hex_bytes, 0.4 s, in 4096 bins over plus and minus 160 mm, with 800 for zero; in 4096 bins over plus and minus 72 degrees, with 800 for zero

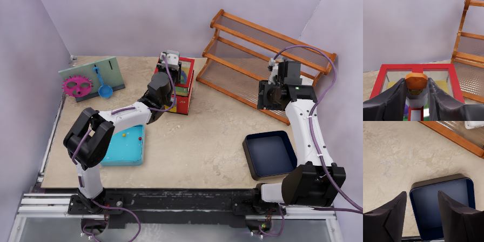R 327 745 482, 3 82 56, 100 0 -5, 44. L -17 700 644, 19 -6 98, 98 1 -19, 28. Camera 963, 2 88 48, 100 -2 0

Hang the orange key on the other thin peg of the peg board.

8008008008008008007F58DA80180A800800800FFF
